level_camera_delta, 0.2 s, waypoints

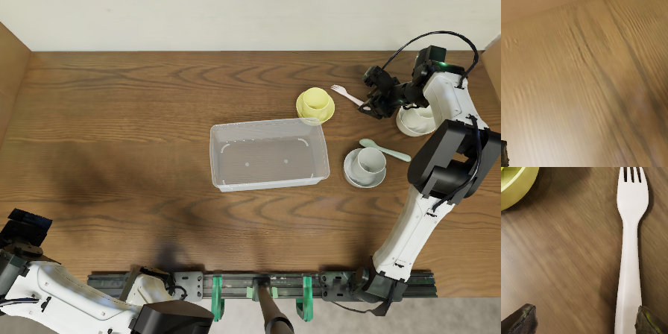R 356 721 454, -42 85 31, 59 -1 81, 52. L -491 587 36, -66 71 23, 34 1 94, 92. Camera 788, 0 95 32, 100 0 0

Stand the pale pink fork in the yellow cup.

R513492513505503497499 L500500500500500500501
